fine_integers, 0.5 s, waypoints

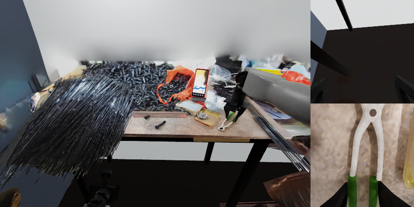R 774 -327 17, -9 7 -99, 66 75 -1, 40. L 599 301 -276, 78 11 -61, 2 -99 -16, 89. Base. Camera 151 58 480, 86 0 -52, 0 -100 0
77431,-32698,1651,-10692,-28365,-485,3963,59933,30135,-27615,-26887,781,-13042,8933,0,0,0

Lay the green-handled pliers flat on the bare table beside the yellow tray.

77554,-32687,1894,-10690,-28399,-503,5142,59932,30134,-27615,-26882,781,-13053,8933,-9,-28,-5
